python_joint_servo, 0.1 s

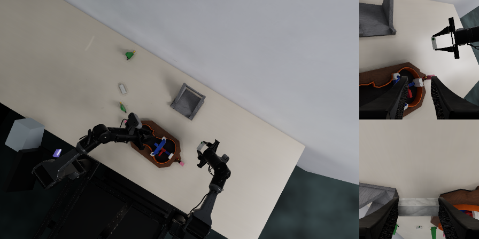R joints -3 111 -77 38 54 67, 416 -207 104, 21 50 -84, -98 8 -19, 52. L joints -22 88 -72 -43 47 13, 338 50 265, 36 -66 -66, -37 -75 55, 33. Camera 399 -84 1314, 7 5 -100, 50 -86 -1
right.servo_j([-0.053, 1.946, -1.345, 0.665, 0.944, 1.173])
right.gripper.move(0.052)
left.servo_j([-0.381, 1.545, -1.261, -0.746, 0.827, 0.234])
left.gripper.move(0.033)

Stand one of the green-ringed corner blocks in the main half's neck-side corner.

right.servo_j([-0.007, 1.891, -1.321, 0.735, 0.931, 1.136])
right.gripper.move(0.011)
left.servo_j([-0.424, 1.638, -1.329, -0.781, 0.804, 0.192])
left.gripper.move(0.032)
